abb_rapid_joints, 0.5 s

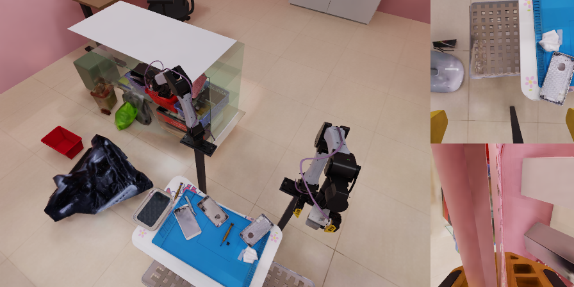R joints -109 108 70 -32 36 -35, -226 -661 73, -65 -8 -76, -74 -13 65, 2. L joints 12 77 98 -84 5 12, 274 355 300, 45 0 -89, -1 -100 -1, 94. Camera 719 213 1182, -52 -30 -80, -49 87 0
T_ROB_R: MoveAbsJ [-109.5,107.7,70.3,-31.6,35.8,-35.5], vmax, fine, tool0;
T_ROB_R: g_MoveTo 2.2;
T_ROB_L: MoveAbsJ [12.1,77.5,97.6,-83.8,5.2,11.7], vmax, fine, tool0;
T_ROB_L: g_MoveTo 94.4;

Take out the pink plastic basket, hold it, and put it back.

T_ROB_R: MoveAbsJ [-98.1,90.5,57.2,-23.0,36.4,-44.3], vmax, fine, tool0;
T_ROB_R: g_MoveTo 0.0;
